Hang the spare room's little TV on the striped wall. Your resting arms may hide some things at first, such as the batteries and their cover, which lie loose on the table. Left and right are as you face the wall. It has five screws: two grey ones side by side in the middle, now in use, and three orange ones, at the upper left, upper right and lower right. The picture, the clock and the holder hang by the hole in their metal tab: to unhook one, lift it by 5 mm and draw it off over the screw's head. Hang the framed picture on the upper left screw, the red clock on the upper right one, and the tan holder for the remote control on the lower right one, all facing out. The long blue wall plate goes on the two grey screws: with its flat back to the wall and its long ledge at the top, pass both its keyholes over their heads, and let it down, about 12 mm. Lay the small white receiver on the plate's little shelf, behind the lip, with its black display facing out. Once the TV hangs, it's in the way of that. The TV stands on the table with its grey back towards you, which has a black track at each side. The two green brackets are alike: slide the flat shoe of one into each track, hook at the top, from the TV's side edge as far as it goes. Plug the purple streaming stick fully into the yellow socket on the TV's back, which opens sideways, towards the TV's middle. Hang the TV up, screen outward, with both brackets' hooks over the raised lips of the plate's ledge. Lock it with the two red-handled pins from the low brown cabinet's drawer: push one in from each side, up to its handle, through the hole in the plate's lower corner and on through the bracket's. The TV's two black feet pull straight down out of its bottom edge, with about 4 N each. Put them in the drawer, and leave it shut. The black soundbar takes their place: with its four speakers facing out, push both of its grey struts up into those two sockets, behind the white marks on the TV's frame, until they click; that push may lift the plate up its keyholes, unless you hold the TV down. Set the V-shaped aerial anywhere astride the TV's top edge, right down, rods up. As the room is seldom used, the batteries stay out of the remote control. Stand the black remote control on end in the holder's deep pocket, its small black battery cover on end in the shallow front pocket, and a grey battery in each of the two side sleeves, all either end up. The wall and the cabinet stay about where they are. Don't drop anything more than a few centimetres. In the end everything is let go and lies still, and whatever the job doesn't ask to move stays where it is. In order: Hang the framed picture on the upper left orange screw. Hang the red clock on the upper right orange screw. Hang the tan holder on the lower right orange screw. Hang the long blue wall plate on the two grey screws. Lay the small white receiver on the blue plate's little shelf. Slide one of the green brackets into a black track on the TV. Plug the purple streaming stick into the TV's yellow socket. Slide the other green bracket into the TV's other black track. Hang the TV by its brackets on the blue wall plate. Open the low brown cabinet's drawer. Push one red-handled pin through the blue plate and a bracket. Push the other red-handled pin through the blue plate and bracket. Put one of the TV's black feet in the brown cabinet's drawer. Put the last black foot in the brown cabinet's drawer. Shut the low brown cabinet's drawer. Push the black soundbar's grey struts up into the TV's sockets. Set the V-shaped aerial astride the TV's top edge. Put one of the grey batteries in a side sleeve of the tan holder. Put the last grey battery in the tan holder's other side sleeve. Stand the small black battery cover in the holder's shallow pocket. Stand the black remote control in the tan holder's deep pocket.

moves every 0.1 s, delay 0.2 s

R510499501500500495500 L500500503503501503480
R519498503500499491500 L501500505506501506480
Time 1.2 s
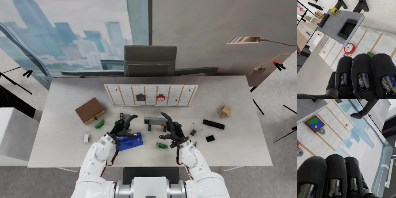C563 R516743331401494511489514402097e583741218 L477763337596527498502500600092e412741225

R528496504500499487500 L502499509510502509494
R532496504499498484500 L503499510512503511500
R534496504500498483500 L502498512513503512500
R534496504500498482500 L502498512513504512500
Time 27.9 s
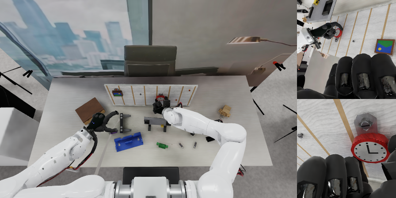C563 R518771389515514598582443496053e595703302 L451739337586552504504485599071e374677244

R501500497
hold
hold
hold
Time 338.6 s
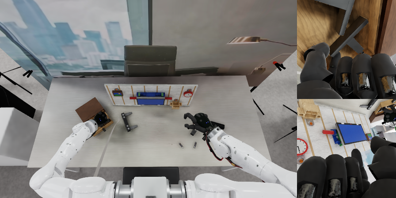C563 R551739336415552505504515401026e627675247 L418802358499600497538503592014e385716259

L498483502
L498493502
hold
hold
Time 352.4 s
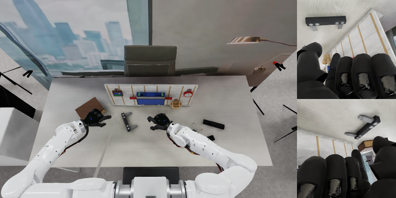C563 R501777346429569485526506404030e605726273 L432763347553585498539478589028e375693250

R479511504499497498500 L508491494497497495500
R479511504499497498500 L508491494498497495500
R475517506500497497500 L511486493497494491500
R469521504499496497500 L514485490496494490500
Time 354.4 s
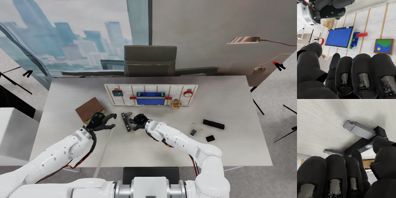C563 R471798351440576474538499408030e575738287 L450740338585553503506484599028e375673248

hold
hold
hold
hold
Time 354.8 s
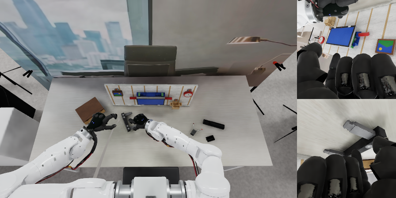C563 R471798351440576474539499408030e575738287 L451739337586552504504485599028e375672248

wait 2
R501506500
R501511500
R501512500499500499500
R500508499
R499506499
R500506499
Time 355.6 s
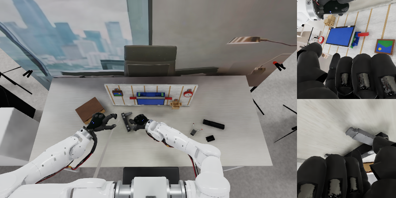C563 R472802351441576474539499408030e574738287 L450739337586552504504485599028e375672248

R500507499
R500508499
R499507499
R499505499
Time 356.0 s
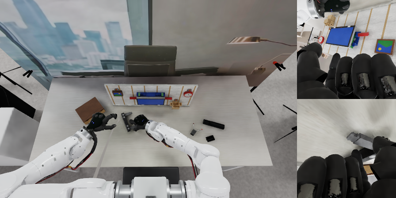C563 R472804352441576474539498408030e573738287 L450739337586552504504485599028e375672248

R500502499
hold
hold
hold
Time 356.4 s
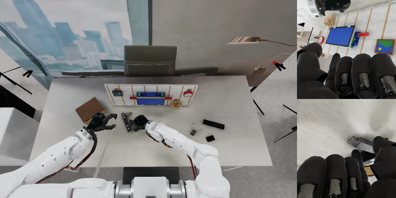C563 R472806351441576474539498408030e572739287 L450739337586552504504485599028e375672248

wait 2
R500500499500500500469
R499499499500500500469
R500500500500500500488
R500500500500500500488
R500500500500500500488
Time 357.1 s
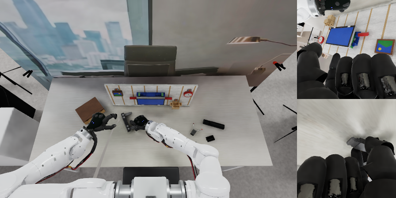C563 R471806351441576474539498408015e573738287 L450739337586552504504485599028e375671248

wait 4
R500488500 L503499493497498496500
R500475500 L507498485494496491500
R500469502503498499490 L510499476492496488500
R501471502505497498490 L512499473490495486500
R503479499508495496490 L513499471489495485500
R503485497511493494490 L513499470490495485500
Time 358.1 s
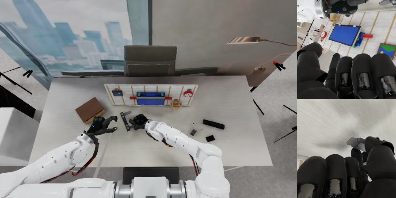C563 R471797350443578474540499409015e576737287 L453737331592539506496493600028e375669248

R504488496512491492490 L512500471490495485500
R503486495513490491490 L513500471489495485500
R504484495513490491490 L511501473489495485500
R503484495513490492490 L510502474488495485500
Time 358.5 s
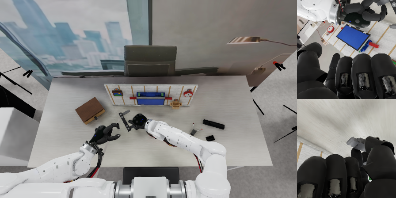C563 R473791348455588482553510415015e581733290 L458736319598517511487511599028e375667248

R504485496513490492490 L508505476488494485500
R504485494513489491490 L507506478488494485500
R504485495513490491490 L504510480488494485500
R503484495514490491490 L502511481488494485500
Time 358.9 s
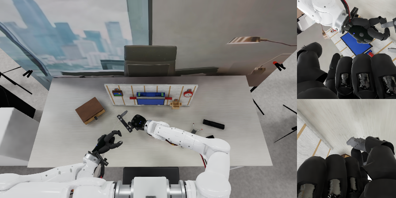C563 R475786346469595494566517427015e585728292 L461737310598498518483529594028e375670248

R503485494514490491490 L500514483487494486500
R503485494513489492490e507491503 L499516484487495486500
R504485495513489492490e507491503 L496519486488495486500
R504485495513491492490 L495522487487494487500
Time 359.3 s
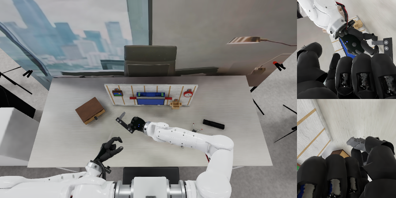C563 R476781343481598509579521442015e588723295 L461742303594482528484548586028e374676247

R503485494513490491490 L493524489487494487500
R503485494513490491490 L492524490487495487500
R503484495513490491490 L490527492487495488500
R503485494513490491490 L489528493487495488500
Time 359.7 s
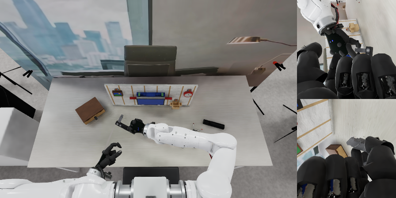C563 R477776341490597524587520456015e590720296 L459750300588472539487564576028e374681246

R503485495514490492490 L489528494487495487500
R504485495513490492490 L489528494487495487500
R504485494513490491490 L490527495487495488500
R504485495514490491490 L491525496488495488500
